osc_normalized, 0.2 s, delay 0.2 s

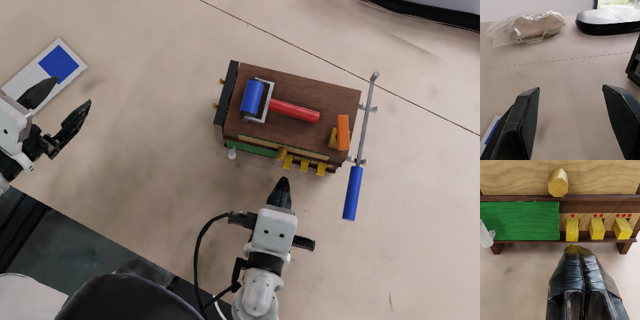R 276 -21 53, 93 27 -25, 28 -96 0, 0. L 225 277 140, 97 -10 -21, -11 -99 0, 50. Camera 146 -27 832, 17 10 -98, 50 -87 0

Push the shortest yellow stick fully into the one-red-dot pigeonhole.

[0.030, 0.008, 0.006, -0.002, 0.004, -0.001, 1.00, 0.000, 0.000, 0.000, 0.000, 0.000, 0.000, -0.23]
